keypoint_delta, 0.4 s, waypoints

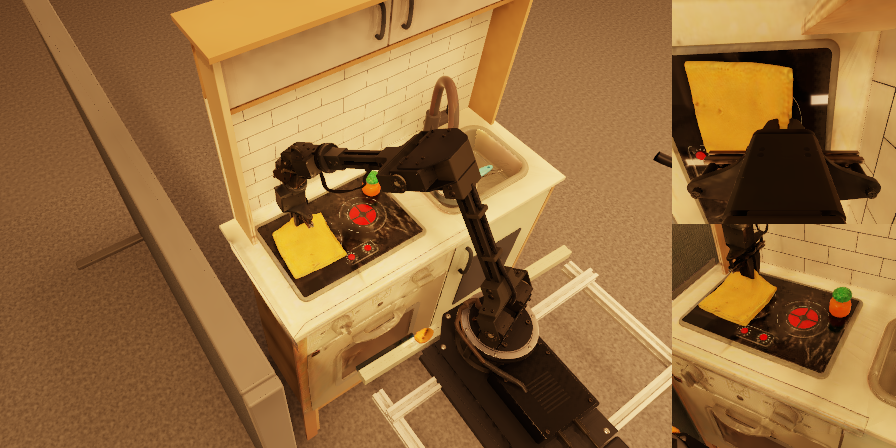R -67 748 588, -2 100 2, -51 -2 86, 9. Camera 853, 0 79 61, 100 0 0

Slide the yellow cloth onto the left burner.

R501509517497500507506500492
